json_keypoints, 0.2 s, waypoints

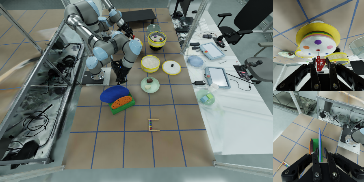R 285 -666 326, -46 -21 -86, -44 90 2, 30. L 391 38 212, 66 -25 -71, 36 93 0, 42. Camera 424 -1125 998, 0 49 -87, 100 -1 -1
{"right": {"points": [340.1, -640.7, 429.4, 296.2, -688.0, 325.2, 274.3, -643.2, 326.0]}, "left": {"points": [311.8, 67.9, 297.1, 401.8, 67.1, 211.8, 379.6, 8.9, 211.7]}}

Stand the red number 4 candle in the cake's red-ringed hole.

{"right": {"points": [339.8, -640.9, 429.7, 296.1, -687.9, 325.4, 274.3, -643.6, 326.3]}, "left": {"points": [312.2, 66.0, 292.7, 395.2, 46.8, 207.4, 387.4, 26.2, 207.3]}}
